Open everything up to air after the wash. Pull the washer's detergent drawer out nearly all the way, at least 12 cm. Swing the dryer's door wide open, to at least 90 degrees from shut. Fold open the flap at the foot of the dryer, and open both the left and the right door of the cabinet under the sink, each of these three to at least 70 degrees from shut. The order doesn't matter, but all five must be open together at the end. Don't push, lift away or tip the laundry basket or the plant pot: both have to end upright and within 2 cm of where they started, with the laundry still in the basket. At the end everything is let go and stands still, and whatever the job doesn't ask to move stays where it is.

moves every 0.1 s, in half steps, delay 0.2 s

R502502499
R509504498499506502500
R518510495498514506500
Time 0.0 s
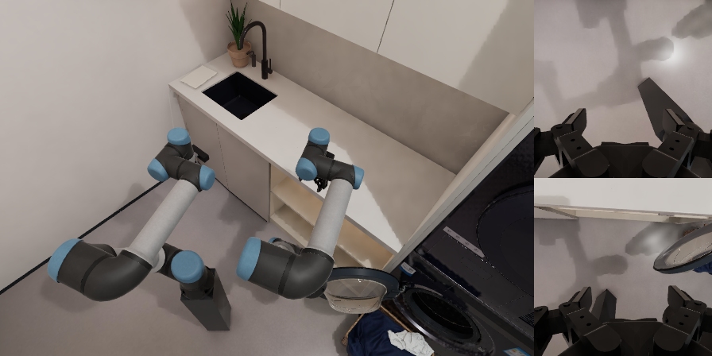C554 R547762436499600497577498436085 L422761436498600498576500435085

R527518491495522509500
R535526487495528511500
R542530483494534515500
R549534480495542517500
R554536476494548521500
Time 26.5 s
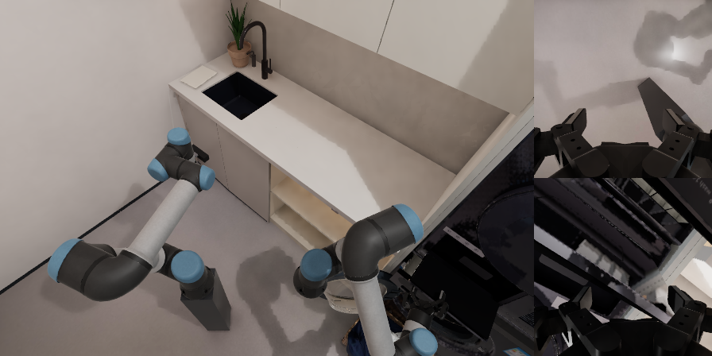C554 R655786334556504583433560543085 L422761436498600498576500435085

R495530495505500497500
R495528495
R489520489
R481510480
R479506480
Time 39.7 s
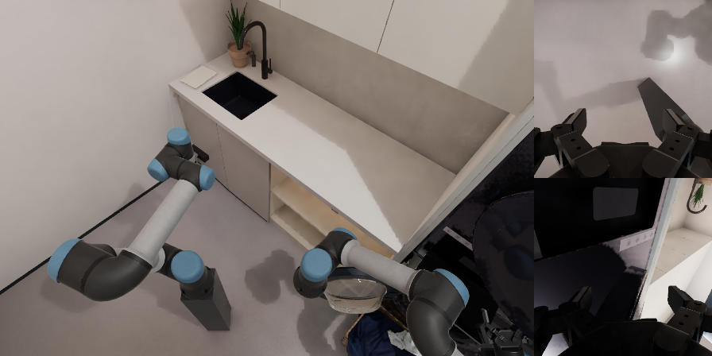C554 R688752310495462592401514500085 L422761436498600498576500435085

R485482494
R481486493
R477490494
R475492491498502499500
R470492490
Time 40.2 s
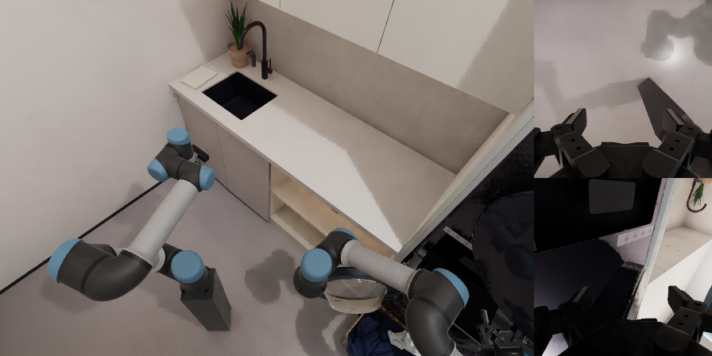C554 R686751309495462592401514500085 L422761436498600498576500435085

R468492487498504499500
R464492488499504498500
R464492488499506498500
R469492491
R469492491498504499500
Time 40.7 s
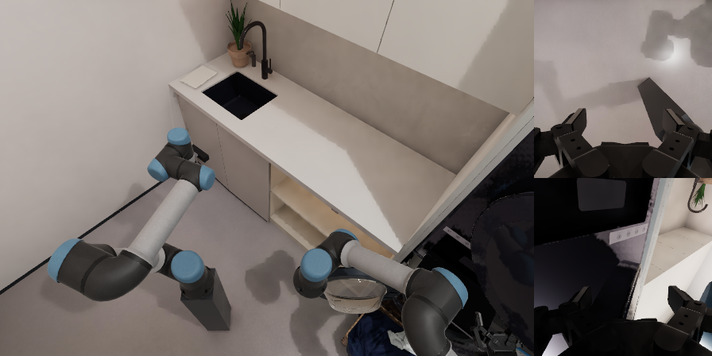C554 R680750306497462593401514503085 L422761436498600498576500435085

R469492493
R471492494498504499500
R471492494
R469494493498504499500
R472494494
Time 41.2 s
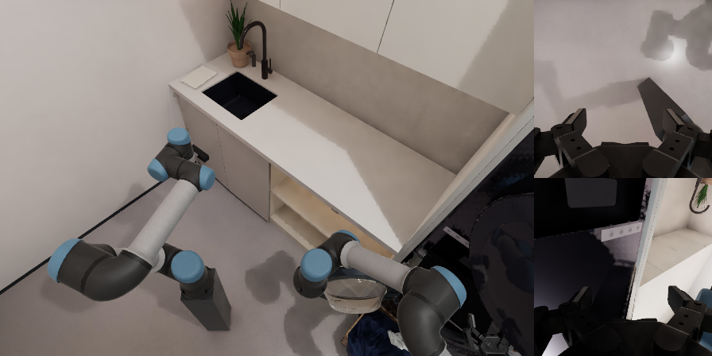C554 R674750305500463593401514505085 L422761436498600498576500435085

R472494496498504499500
R470494496499504498500
R470494496
R470492496499504498500
R468492497
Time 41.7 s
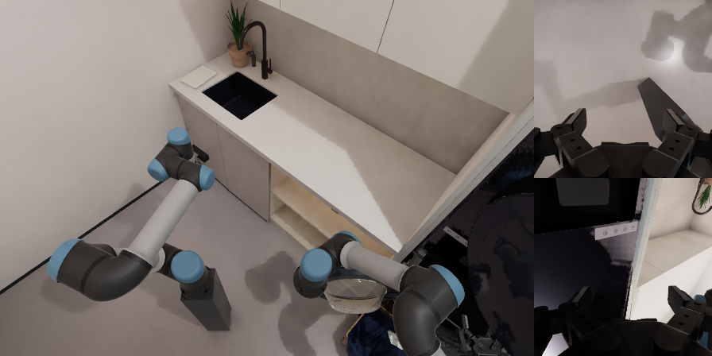C554 R668750304502463593401514508085 L422761436498600498576500435085

R469492498498504499500
R471494498498504499500
R469494500498506499500
R471494500
R471494500498504499500
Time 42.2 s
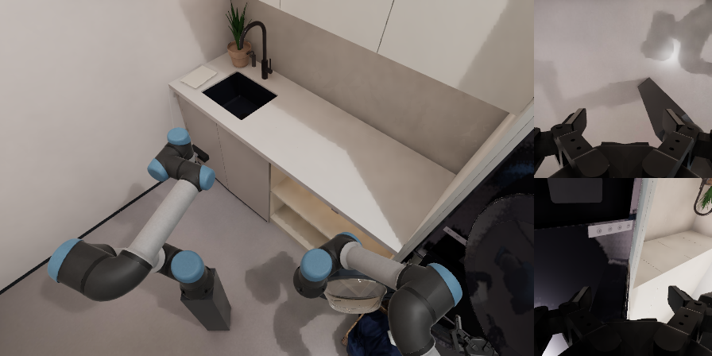C554 R663750303505463593402514511085 L422761436498600498576500435085

R469494500498504499500
R471494500
R470494502498506499500
R470496502498506499500
R470496502498506499500
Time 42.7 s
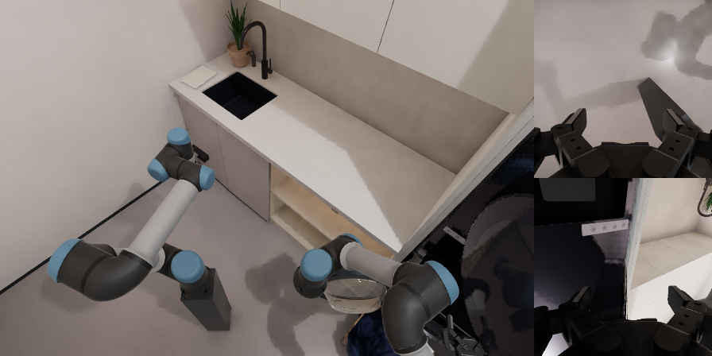C554 R657750303508463593402514514085 L422761436498600498576500435085

R472494503498504499500
R470494504498506499500
R472494505
R470496504498504499500
R469496506498504499500
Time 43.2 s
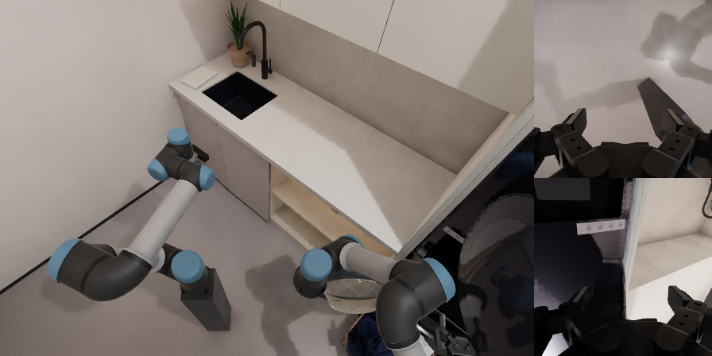C554 R651750304512463592403514519085 L422761436498600498576500435085

R471496507
R471494507498506499500
R469496506498506499500
R471496507498506499500
R473496507496504499500
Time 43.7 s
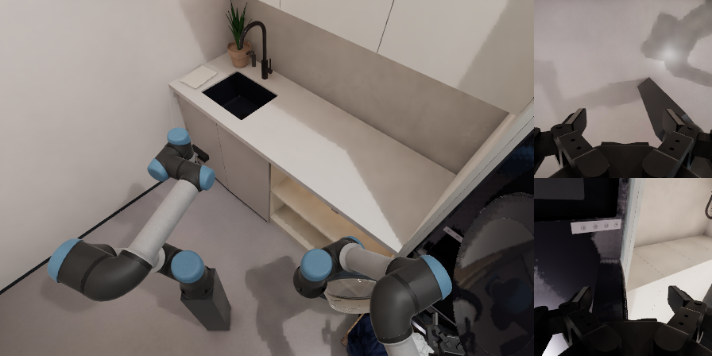C554 R646750305516464592403514522085 L422761436498600498576500435085

R471494508496504499500
R471496508
R471496508498506499500
R470496510498506499500
R473496509498506499500
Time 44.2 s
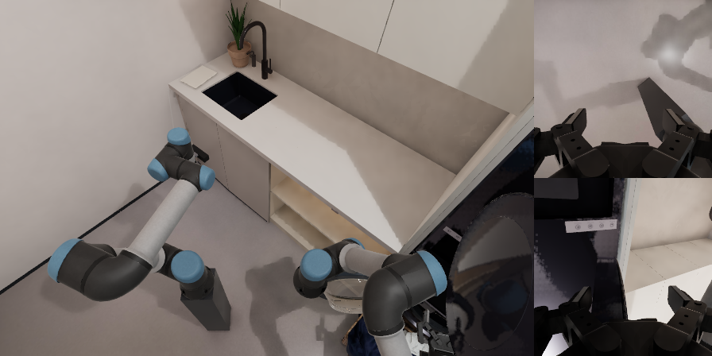C554 R640750306518465592404514525085 L422761436498600498576500435085

R474496511498504499500
R472496511496504499500
R474496511
R472496511496504501500
R472498513498506501500
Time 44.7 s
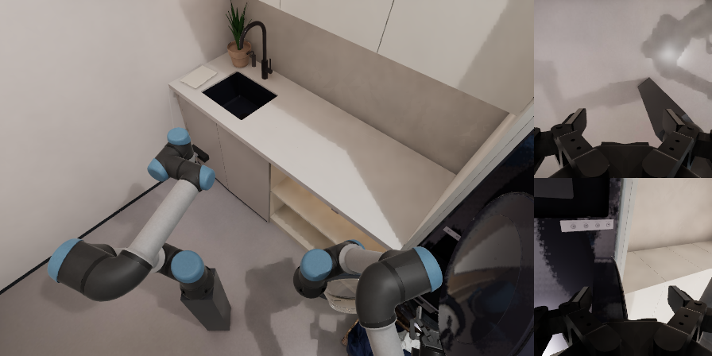C554 R635750309522466591405515529085 L422761436498600498576500435085

R473496513
R473498513498504499500
R473496513498504499500
R473498513
R475498514498504499500
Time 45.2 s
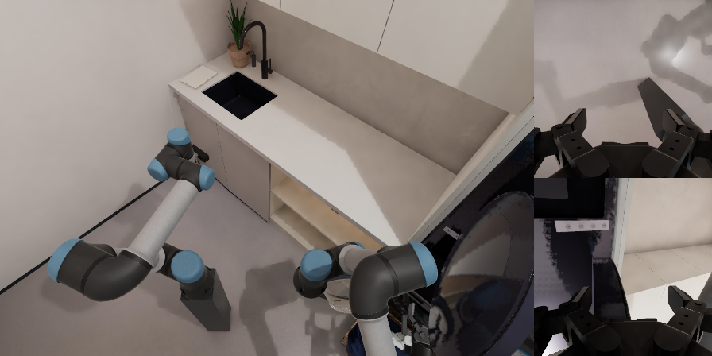C554 R629750311526466591406514532085 L422761436498600498576500435085

R473498515496504501500
R475498514496504501500
R475496516496504501500
R474498518498506499500
R475498516
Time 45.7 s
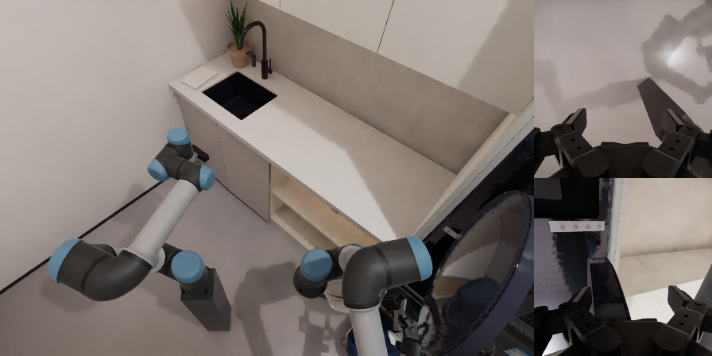C554 R625750314528468590407514534085 L422761436498600498576500435085

R477498516498504499500
R474498518498504499500
R476498518
R476498518498504501500
R476498518496504501500
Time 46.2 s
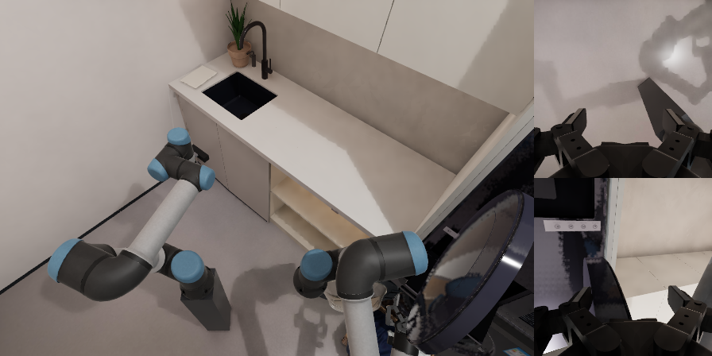C554 R619750318532468589409515538085 L422761436498600498576500435085

R478498519496504501500
R478498519498504499500
R478498519498504499500
R478500521498506499500
R483500518
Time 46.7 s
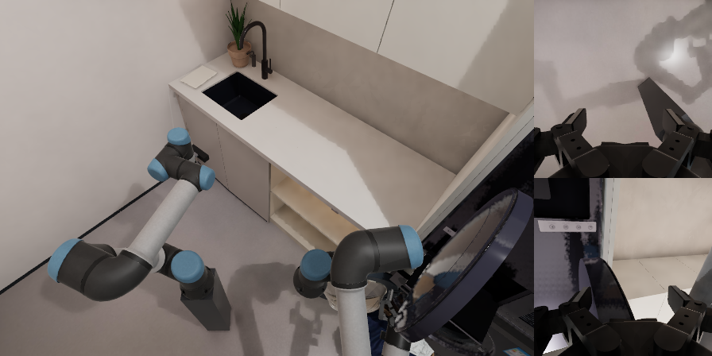C554 R615750321535469588410515541085 L422761436498600498576500435085

R488500513
R489498509498502501500
R496504505
R501508502493502502500
R506516502491500502500
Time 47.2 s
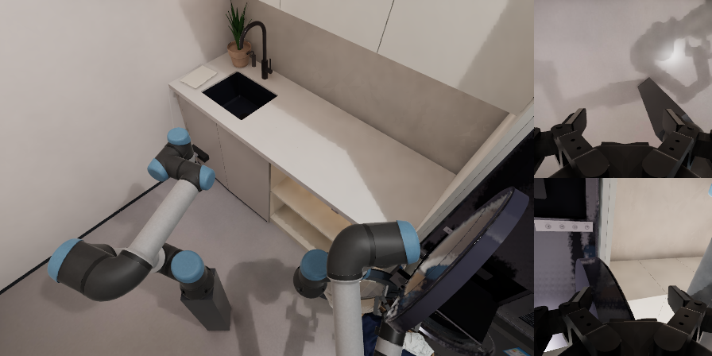C554 R613750323537470588411515543085 L422761436498600498576500435085

R503520503489500503500
R503520505491500504500
R503518505491500504500
R503516505493500504500
R500514506493500504500
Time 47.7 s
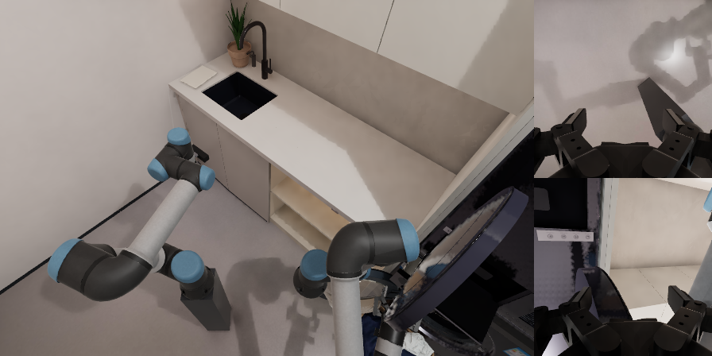C554 R614754324538476589411515542085 L422761436498600498576500435085

R500514506493500502500
R500512506493500502500
R501512504493500502500
R499510504495500503500
R499508504
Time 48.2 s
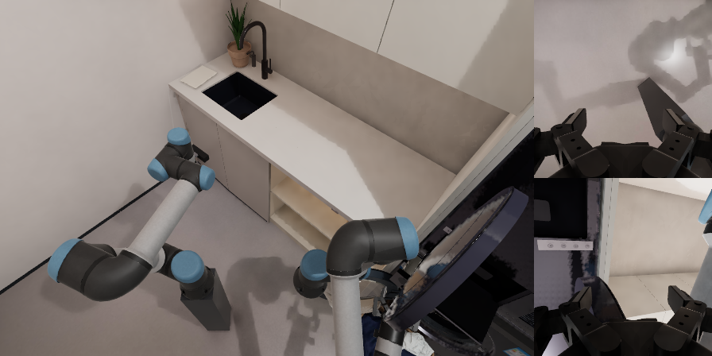C554 R614757324538481591410515541085 L422761436498600498576500435085

R499506504496500501500
R499506502
R499508502496500501500
R499508502496500501500
R501506502
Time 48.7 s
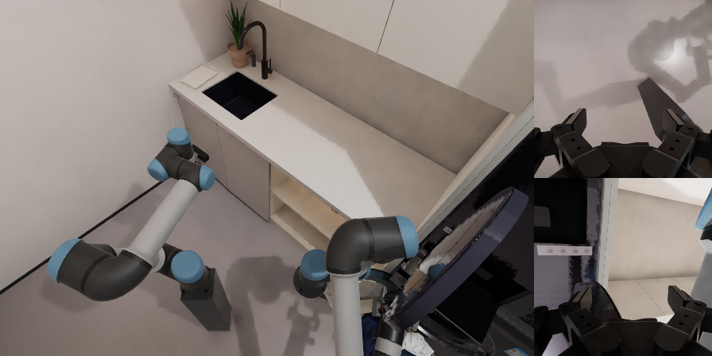C554 R614758324538484591410516541085 L422761436498600498576500435085

R501506502495500503500
R501506504
R499506504
R499504504
R499504502496500501500
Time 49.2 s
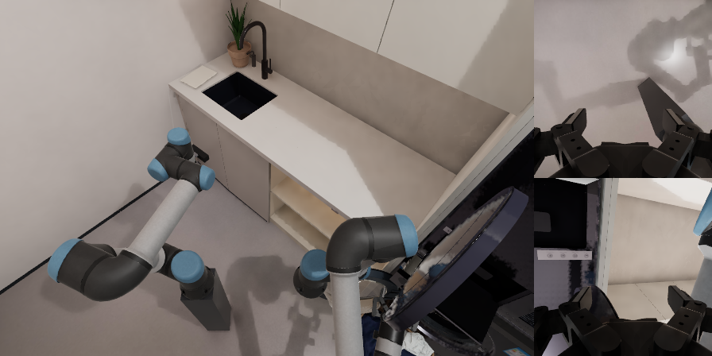C554 R614760325538486591410515540085 L422761436498600498576500435085

R499506502
R499506502
R499506502498500501500
R499506502
R499504502
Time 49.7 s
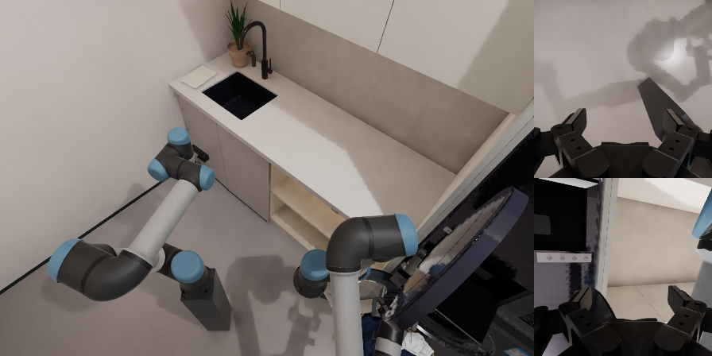C554 R614761325538488592410516540085 L422761436498600498576500435085

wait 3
L503500505
L509496521503498497500
L518492547505496495500
L527490576508494492500
L534488603511492489500
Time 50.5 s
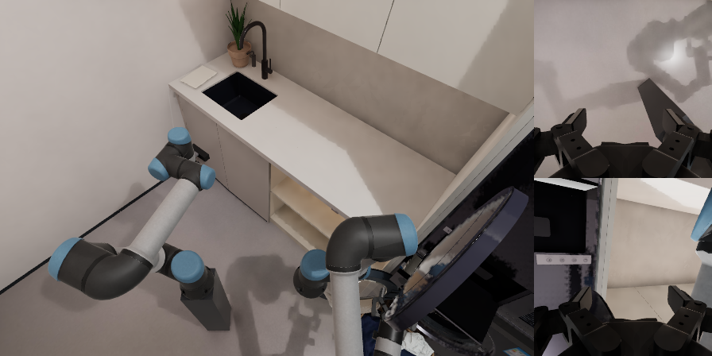C554 R614762325538488592409515540085 L423761439500600500576500435085

L539488627514490485500
L544490649519490484500
L544494670521488483500
L541502690524488482500
L536510707524486480500
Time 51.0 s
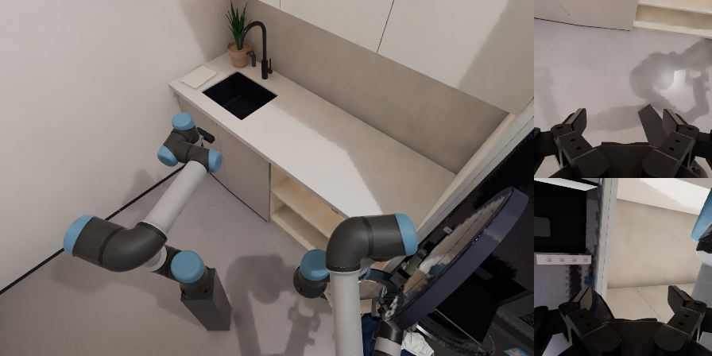C554 R614762325538489592409515540085 L432759468509599512580499441085

L529520718524488480500
L518532725527486478500
L507544728529486479500
L495558727531486479500
L483572719531488479500
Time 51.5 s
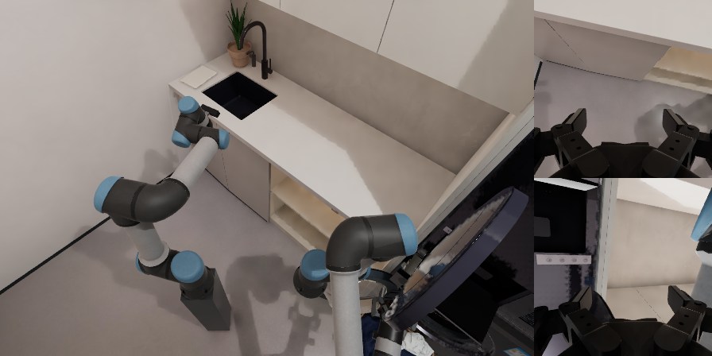C554 R614762325538489592410515540085 L438763516523592533586497449085

L471588710533490480500
L458600696533490480500
L446612678531490484500
L438620657531490484500
L431626635531492486500
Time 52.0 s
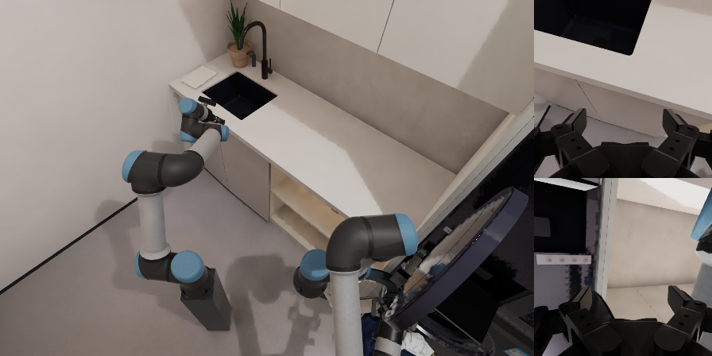C554 R614762325538489592410515540085 L430785566532574559590496456085

L428630611531492486500
L425630589528494489500
L425628566527494491500
L429624547525496492500
L434614529523496492500
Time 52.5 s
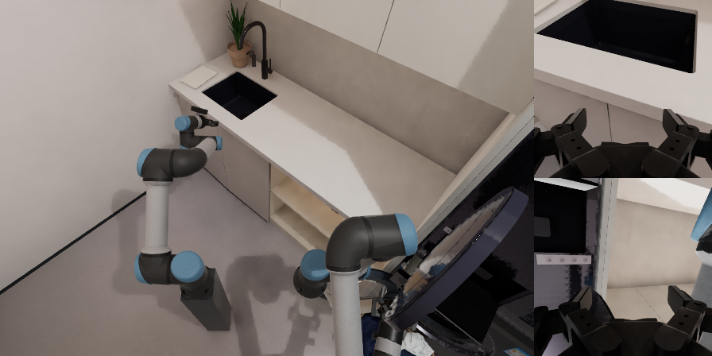C554 R614762325538489592410515540085 L417810587535557574591497459085

L441604517521496493500
L448590506518496497500
L458576501513498497500
L469556498509498498500
L480538499
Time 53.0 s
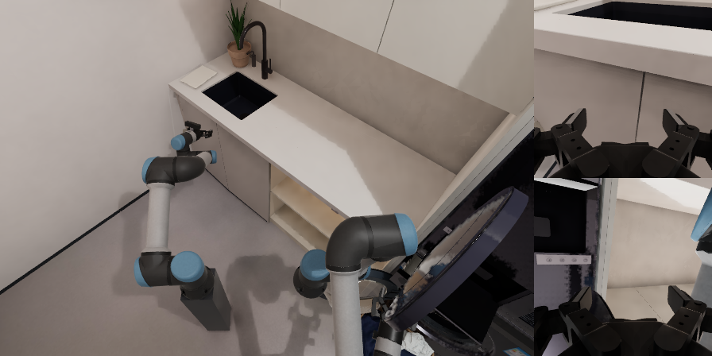C554 R614762325538489592410515540085 L404831591535543583592500461085

L490518497
L494508498
L496506499
L496504499
L498504499
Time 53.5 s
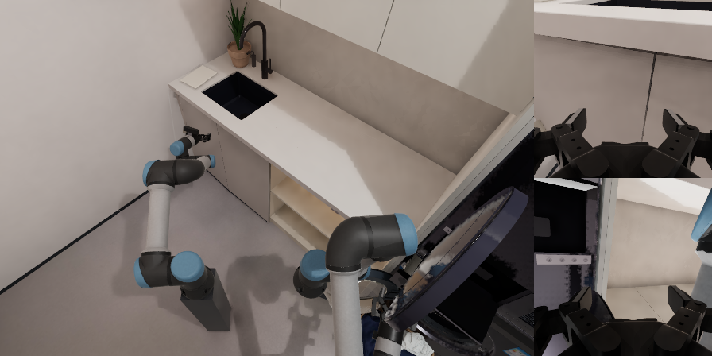C554 R614762325538489592410515540085 L402836590535541584592500462085

L498504499
L498504499
L498504499
L498504499
L498504499
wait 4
L504504509
L509510519
L515514527
L520514526
L520514526
L520516526
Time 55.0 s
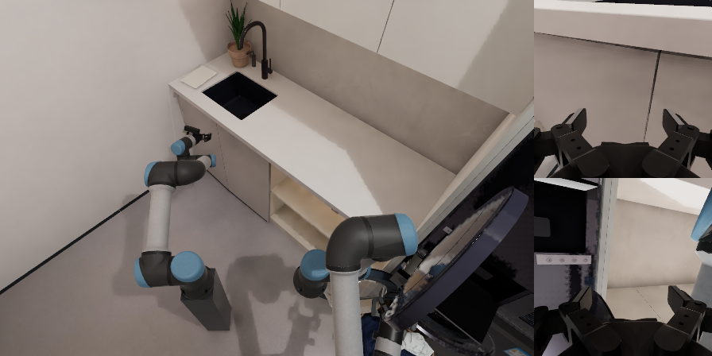C554 R614762325538489592410515540085 L403837594534541584593500462085

L522516527
L518512517
L517508519
L519508522
L523510529
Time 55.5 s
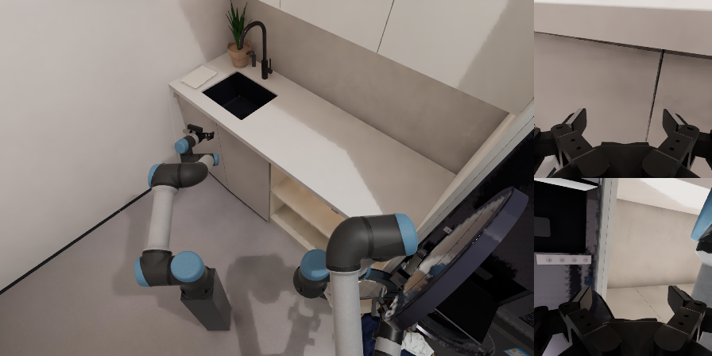C554 R614762325538489592410515540085 L406840599534541584593500462085

L525510528
L524510527
L524510527
L521508522
L521506520
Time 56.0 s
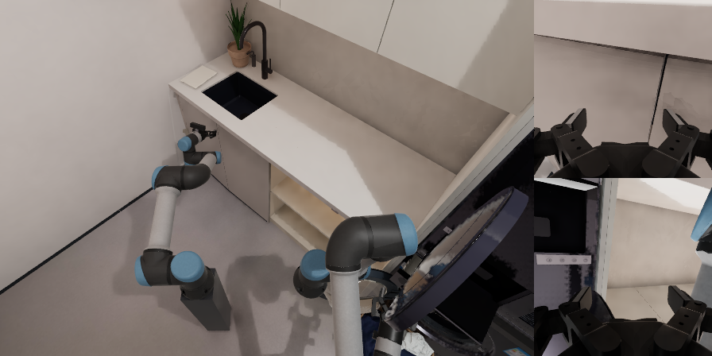C554 R614762325538489592410515540085 L410841605534541585593500462085

L519504516
L519504516
L513502512
L511502513
L505502512
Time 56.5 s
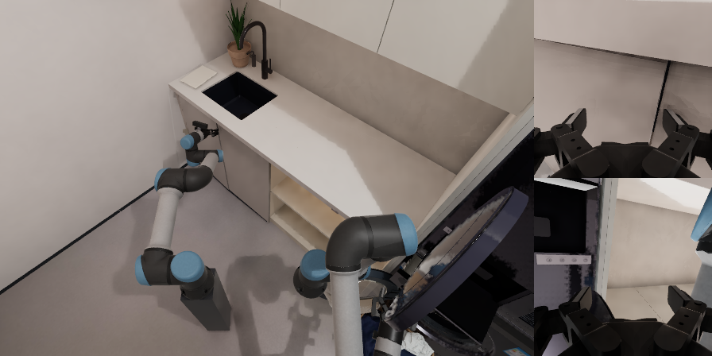C554 R614762325538489592410515540085 L412842609534541584593500462085

L503504511
L498504508
L493502509
L492502506
L491502504
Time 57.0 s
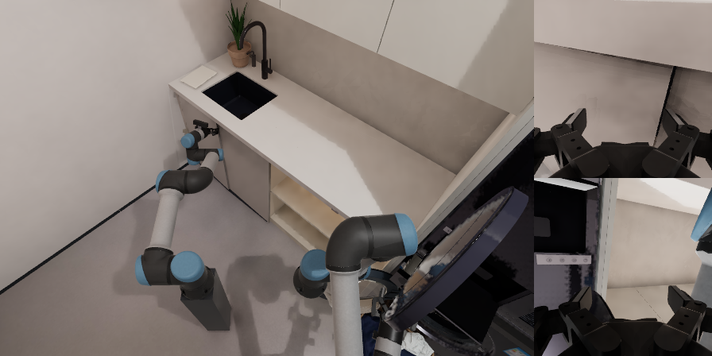C554 R614762325538489592410515540085 L412842611535541584592500462085

L485500502
L484500500
L478500496
L473500493
L470498488
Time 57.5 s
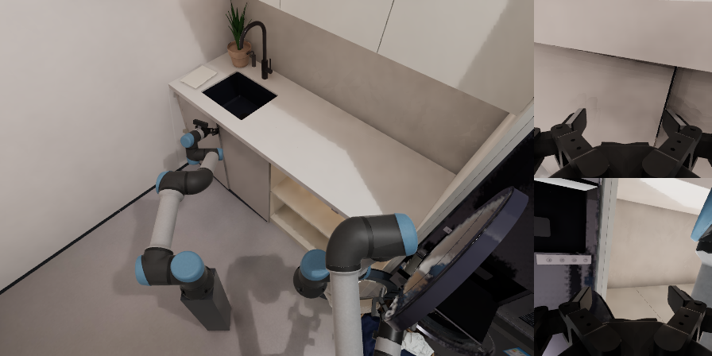C554 R614762325538489592410515540085 L412842611536541584592500461085

L467498485
L464498482
L464498482
L465498484
L465498484
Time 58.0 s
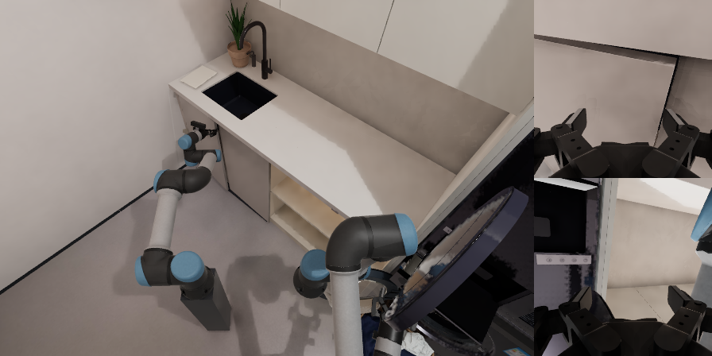C554 R614762325538489592410515540085 L409842608536541584592500461085

L467498485
L469498485
L475498487
L480498488
L489498489
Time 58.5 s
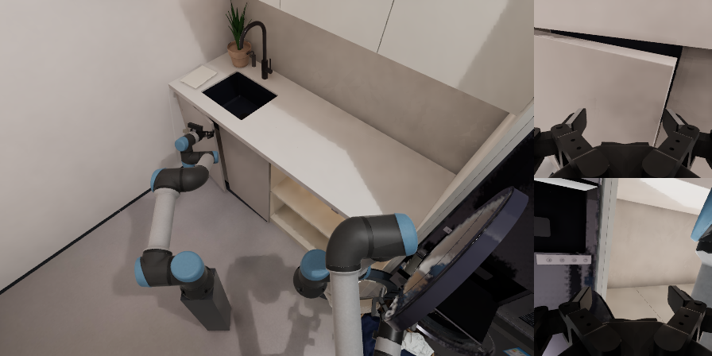C554 R614762325538489592410515540085 L405842604536541584592500461085

L497492489
L505488491502498501500
L513486491502496501500
L521484500502488501500
L524484504502482501500
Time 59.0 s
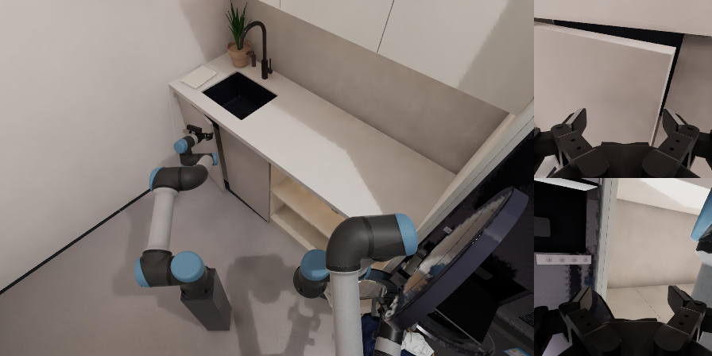C554 R614762325538489592410515540085 L404844602534541584593500463085

L523482515502476501500
L522484519502476501500
L514484525502472499500
L503484528502470499500
L494486521500478500500
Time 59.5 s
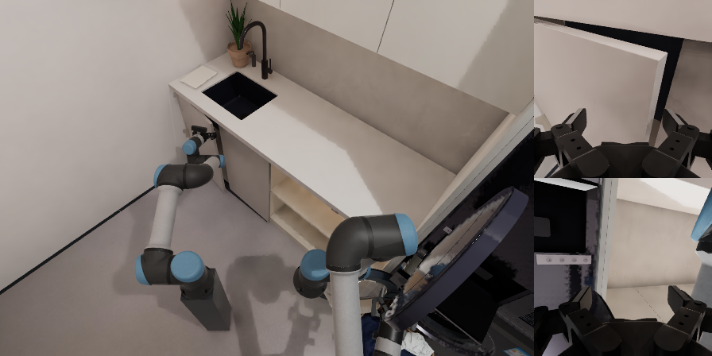C554 R614762325538489592410515540085 L407844604519541589598500480085

L491492510500490500500
L490496499
L487492496500498500500
L482494491
L479492486500494500500
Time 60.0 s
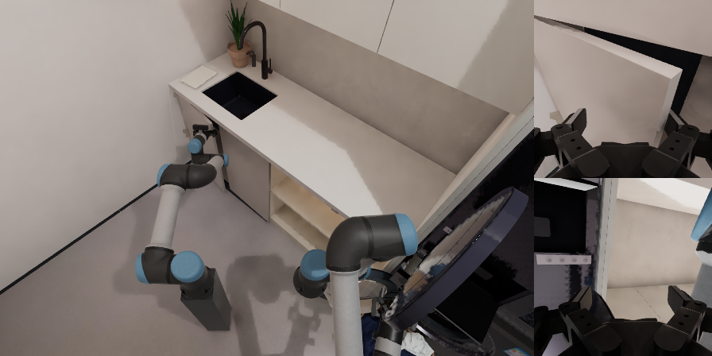C554 R614762325538489592410515540085 L405843606510541591599500489085

L476488483500494500500
L474486482500492500500
L480484488
L478484488502494501500
L477482487500492500500
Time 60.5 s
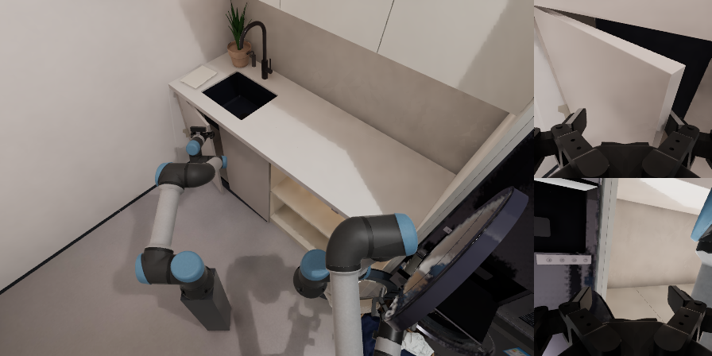C554 R614762325538489592410515540085 L400844602506542590600500494085

L472482482500490500500
L472482482500492500500
L472482482500492500500
L470482481500492500500
L472482482500492500500
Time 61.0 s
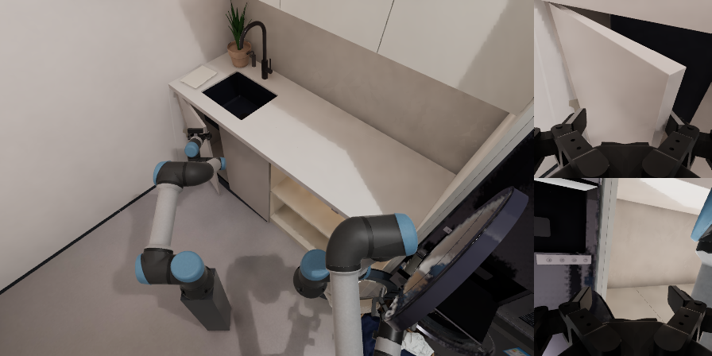C554 R614762325538489592410515540085 L395844598501543590600500499085

L473482484502492501500
L473482486500492500500
L471482486500492500500
L469482483500492500500
L469482483500492500500
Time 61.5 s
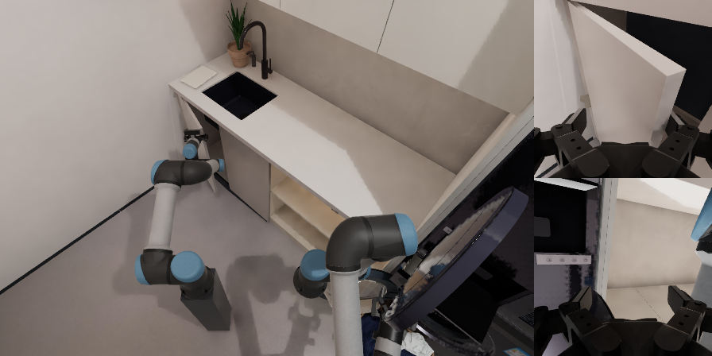C554 R614762325538489592410515540085 L389844594495544590600500506085

L471482484500492500500
L469484485500492500500
L471484486502492501500
L473484486500494500500
L475482487500494500500
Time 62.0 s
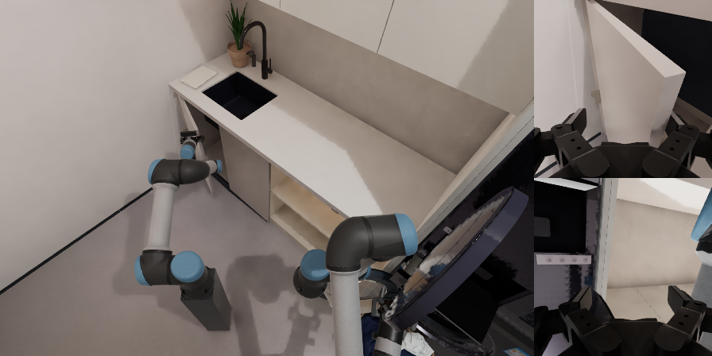C554 R614762325538489592410515540085 L382843590490545589599500512085

L472482488
L468484487500494500500
L468484487500494500500
L469484485500492500500
L468482487500492500500
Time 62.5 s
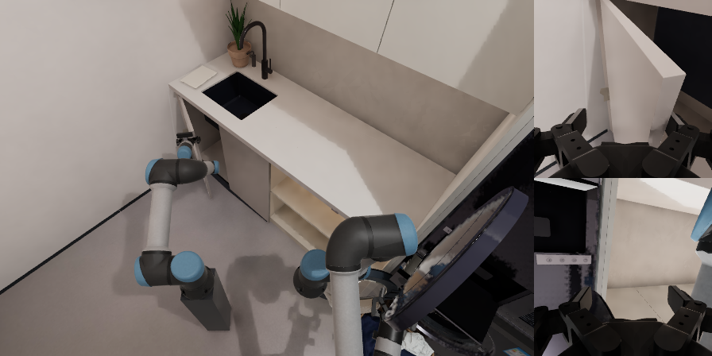C554 R614762325538489592410515540085 L376843587486546588599500516085

L468482487500492500500
L474482491
L474484491500494500500
L472484490500494500500
L468484489500492500500
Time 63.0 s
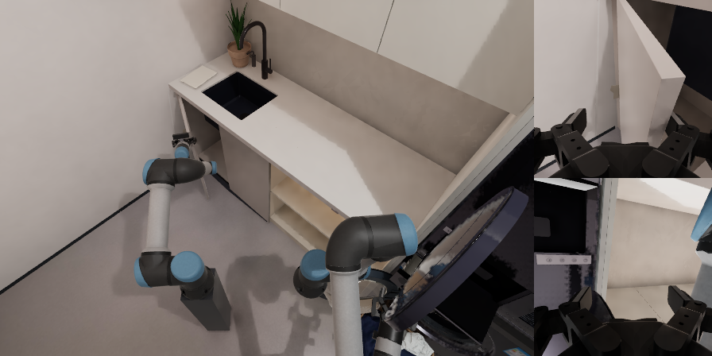C554 R614762325538489592410515540085 L370843584482547587598500521085

L468484489500494500500
L468484489500492500500
L466484488500492500500
L466484488500492500500
L477486494
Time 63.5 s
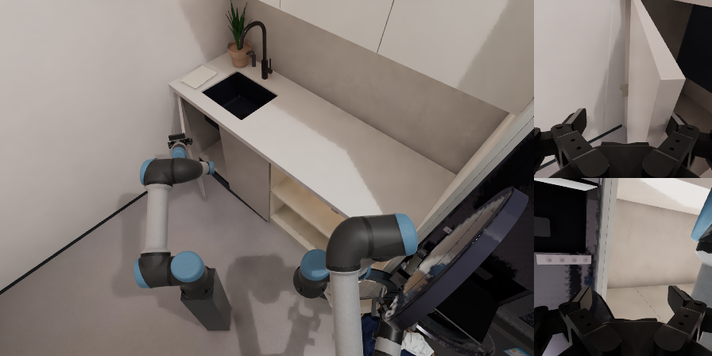C554 R614762325538489592410515540085 L363843581477548585596500526085

L477486494500496500500
L475486493500494500500
L467486491500492500500
L467484491500492500500
L465484492500492500500
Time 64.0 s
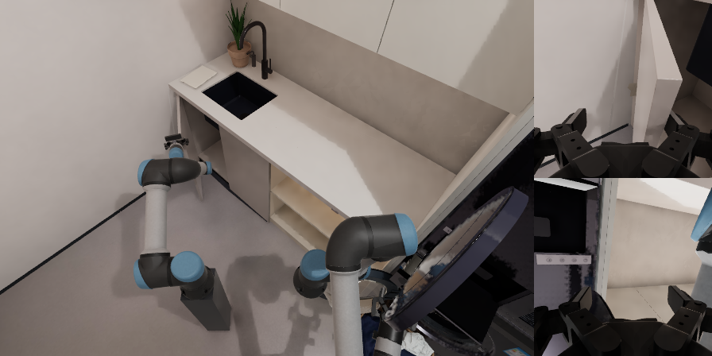C554 R614762325538489592410515540085 L357842579473548583595500530085

L465484492500492500500
L469486493500494500500
L471484494500494500500
L468484495499494498500
L466484497499492498500
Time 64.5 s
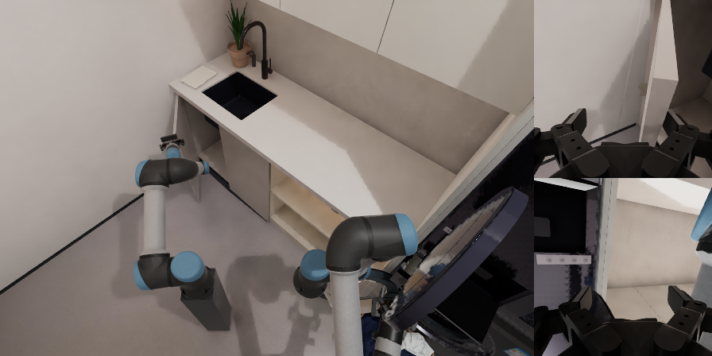C554 R614762325538489592410515540085 L349842577469549581593500536085

L466484497500492500500
L466482497500492500500
L466482497500492500500
L470486496500494500500
L469484498500494500500
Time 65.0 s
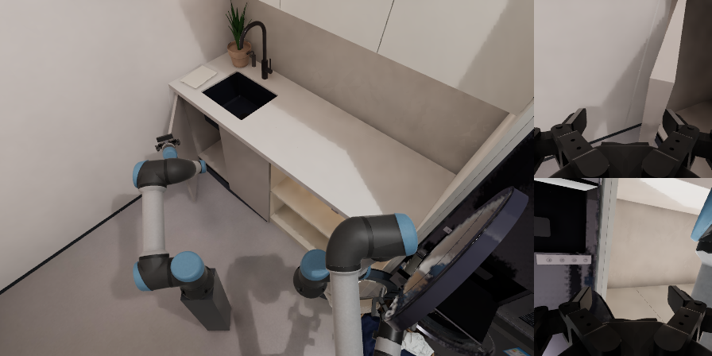C554 R614762325538489592410515540085 L343842575465551579591500541085

L469486500500494500500
L465486501500494500500
L465486501500494500500
L465492499
L465496499498494499500
